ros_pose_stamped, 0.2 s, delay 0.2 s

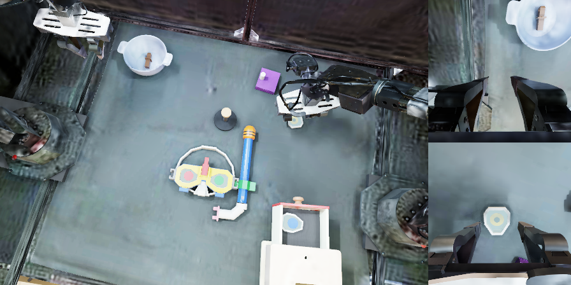R 205 -176 34, 2 3 -100, -33 94 2, 53. L 212 353 148, 1 0 -100, 7 -100 0, 30. Camera -101 -10 727, 26 5 -96, 21 -98 1
right_pose: {position: {x: 0.2050, y: -0.1756, z: 0.0336}, orientation: {x: -0.168, y: 0.986, z: 0.014, w: 0.013}}
right_gripper: {position: 0.0528}
left_pose: {position: {x: 0.2115, y: 0.3531, z: 0.1480}, orientation: {x: -0.999, y: -0.034, z: -0.004, w: 0.000}}
left_gripper: {position: 0.0297}

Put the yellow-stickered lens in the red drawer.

right_pose: {position: {x: 0.2022, y: -0.1807, z: 0.0138}, orientation: {x: -0.168, y: 0.986, z: -0.003, w: -0.005}}
right_gripper: {position: 0.0536}
left_pose: {position: {x: 0.2113, y: 0.3532, z: 0.1482}, orientation: {x: -0.999, y: -0.034, z: -0.003, w: 0.000}}
left_gripper: {position: 0.0301}
